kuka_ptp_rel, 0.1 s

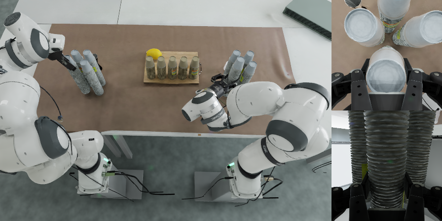R joints 29 -10 22 -157 -79 93 -33, 400 -323 166, 69 -72 -9, 72 69 -3, 52. L joints 8 -33 6 -139 -11 111 65, 396 491 247, 15 -18 -97, -70 -71 2, 52. Camera -272 -6 1130, 44 2 -90, 3 -100 -1

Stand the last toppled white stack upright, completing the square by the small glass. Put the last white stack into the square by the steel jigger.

R: PTP_REL {A1 -0.13, A2 0.81, A3 -0.08, A4 -0.12, A5 -0.79, A6 -0.41, A7 0.86}
R: GRIP(51.3)
L: PTP_REL {A1 -0.10, A2 -0.08, A3 0.14, A4 -0.40, A5 -0.14, A6 0.45, A7 0.21}
L: GRIP(52.0)
